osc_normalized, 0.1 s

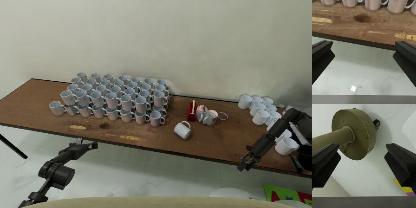R 447 -443 174, -36 46 -81, 26 -79 -56, 63. L 607 402 168, 75 0 -66, 1 -100 0, 77. Base. Camera 117 1 934, 73 0 -68, 0 -100 0

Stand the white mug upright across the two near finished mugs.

[0.000, 0.000, 0.000, 0.000, 0.000, 0.000, -0.67, 0.000, 0.000, 0.000, 0.000, 0.000, 0.000, -0.99, 0.029, -0.009, 0.014]
